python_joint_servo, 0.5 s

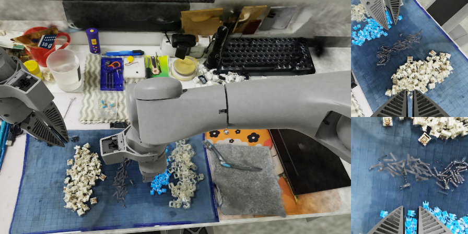R joints 2 -21 -102 -104 39 -74 43, 425 -12 38, -1 0 -100, 100 9 -1, 18. L joints -25 36 145 -65 -49 -31 -69, 493 183 121, -25 -35 -90, -82 58 0, 7. Camera 179 27 764, 48 -16 -86, -12 -99 12
right.servo_j([0.026, -0.367, -1.772, -1.818, 0.686, -1.295, 0.743])
right.gripper.move(0.018)
left.servo_j([-0.428, 0.623, 2.535, -1.141, -0.864, -0.549, -1.199])
left.gripper.move(0.007)

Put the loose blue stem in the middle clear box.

right.servo_j([0.033, -0.345, -1.828, -1.778, 0.765, -1.242, 0.656])
right.gripper.move(0.017)
